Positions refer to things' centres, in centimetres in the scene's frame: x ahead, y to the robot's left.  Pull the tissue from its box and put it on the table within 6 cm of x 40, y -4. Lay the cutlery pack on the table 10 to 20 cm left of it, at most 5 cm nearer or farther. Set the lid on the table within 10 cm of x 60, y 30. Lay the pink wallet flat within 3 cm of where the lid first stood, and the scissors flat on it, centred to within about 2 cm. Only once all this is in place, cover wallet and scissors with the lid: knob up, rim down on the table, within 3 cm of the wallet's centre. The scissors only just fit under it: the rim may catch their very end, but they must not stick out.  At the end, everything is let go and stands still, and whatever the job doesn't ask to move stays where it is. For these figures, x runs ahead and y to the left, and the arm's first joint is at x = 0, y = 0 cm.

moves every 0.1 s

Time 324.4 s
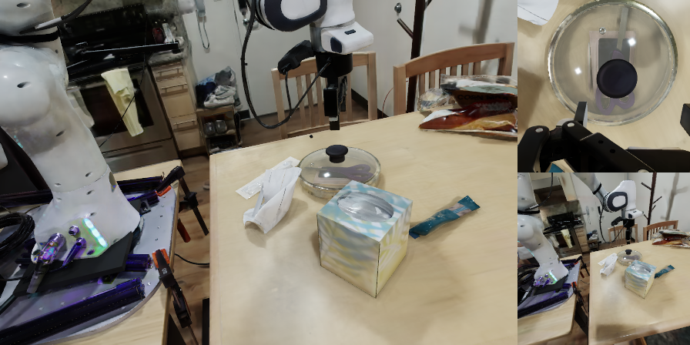C532 R533582421504600502536497593088e436452395

R492502495498503503500
R494501496498502503500
R496499497498502502500
R499498500
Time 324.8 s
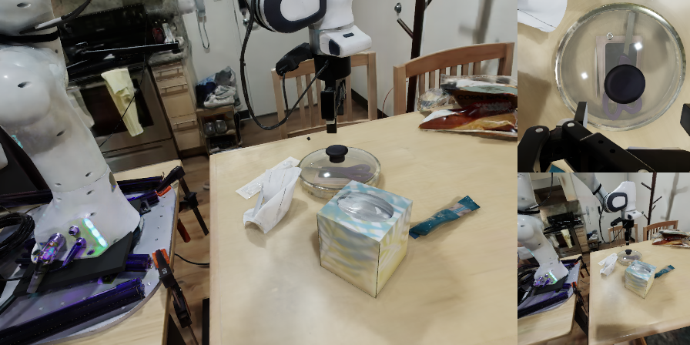C532 R531583419502600500538499592088e435452395

R500497501
R501497502
R502497501
R502498500
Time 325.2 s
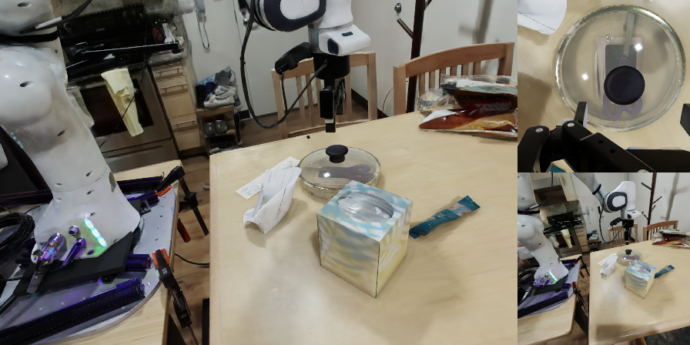C532 R531583420502600500539499592088e435451395

R502499500
hold
hold
hold
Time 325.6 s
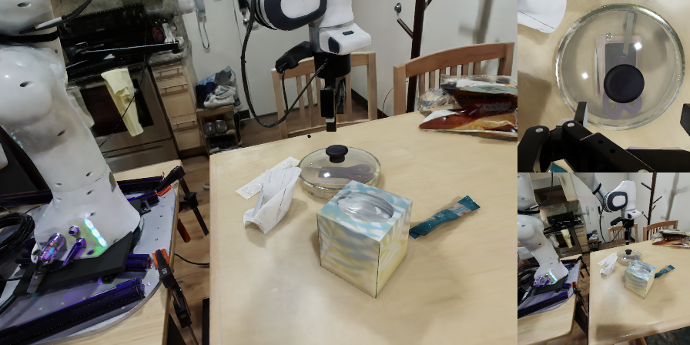C532 R532583420502600500539499592088e435451395

hold
hold
hold
hold
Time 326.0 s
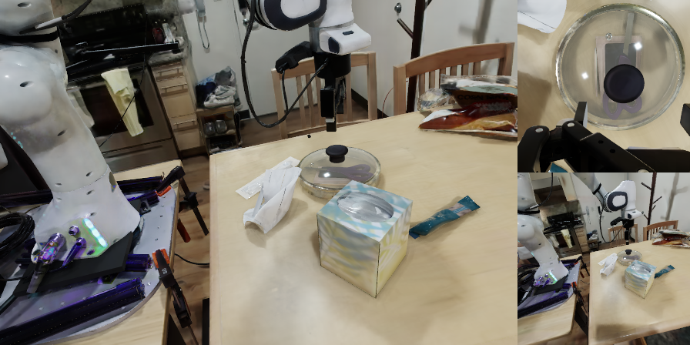C532 R532583420502600500539499592088e435451395

hold
hold
hold
hold
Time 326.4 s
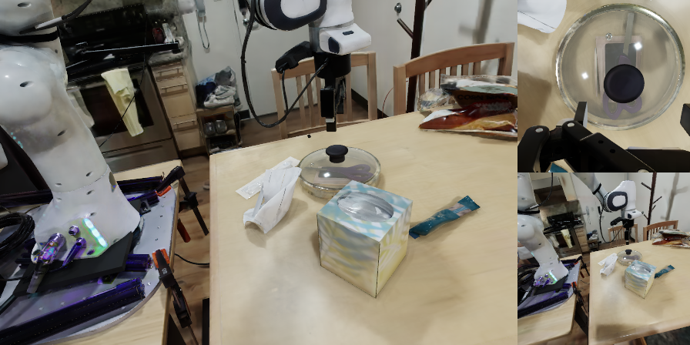C532 R532583420502600500539499592088e435451395

done
